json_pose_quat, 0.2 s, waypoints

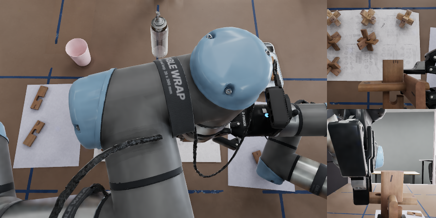R 350 -109 264, 0 100 -5, 100 0 -1, 28. L 309 -84 299, 4 2 -100, 0 -100 -2, 28. Camera 182 -25 809, 34 -1 -94, 0 -100 1
{"right": {"position": [0.350, -0.109, 0.264], "rotation": [0.489, -0.514, -0.512, -0.484], "gripper": 0.028}, "left": {"position": [0.309, -0.084, 0.299], "rotation": [0.008, -1.000, 0.001, -0.019], "gripper": 0.028}}

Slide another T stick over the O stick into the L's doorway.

{"right": {"position": [0.350, -0.116, 0.265], "rotation": [0.469, -0.532, -0.531, -0.464], "gripper": 0.000}, "left": {"rotation": [0.005, -1.000, 0.000, -0.018], "gripper": 0.000}}
